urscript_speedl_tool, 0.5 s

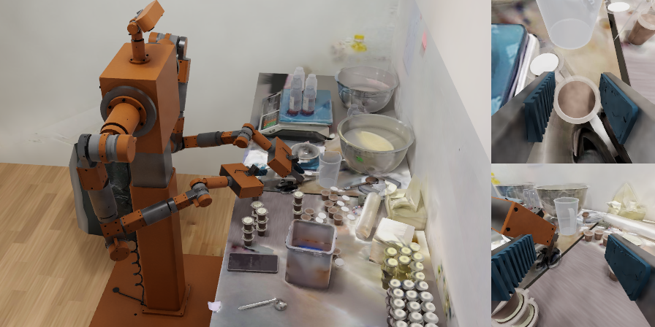R 82 1166 1615, 85 23 47, 48 0 -88, 63. L 216 1268 1774, 72 69 -7, -9 0 -100, 37. Camera 1309, 0 56 83, 100 0 0

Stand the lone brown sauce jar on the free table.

speedl(in_tool([0.000, 0.000, 0.000, 0.00, 0.00, 0.00]), a=5) # right
rq_move(75) # right
speedl(in_tool([0.053, 0.019, -0.078, -0.09, 0.00, 0.09]), a=5) # left
rq_move(169) # left
